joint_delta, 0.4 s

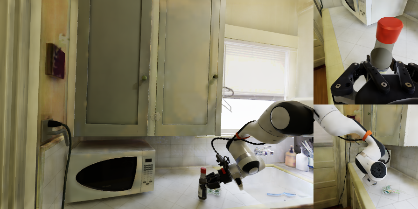R joints -30 34 -1 -106 79 118 47, 660 -187 84, 60 63 -49, 72 -70 -2, 48. Camera 89 516 529, 84 -55 0, -54 -84 5

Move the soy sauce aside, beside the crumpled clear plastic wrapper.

R500503503487526513466459
